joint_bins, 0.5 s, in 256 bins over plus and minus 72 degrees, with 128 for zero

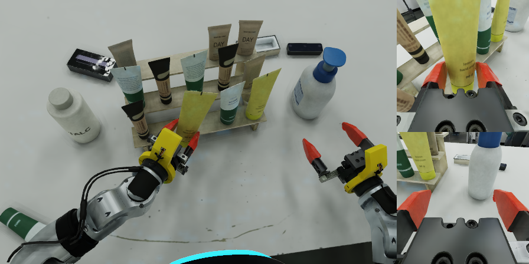R joints 11 -32 -24 -15 36 18 29, 293 -261 89, 95 27 -18, 27 -96 -1, 87. L joints -44 50 -45 -29 -60 33 25, 332 12 105, 77 -55 -31, -61 -78 -14, 39. Camera 83 20 639, 41 -5 -91, -12 -99 0

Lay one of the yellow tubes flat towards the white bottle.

128 128 128 128 128 128 128 255 102 163 124 123 114 168 71 82
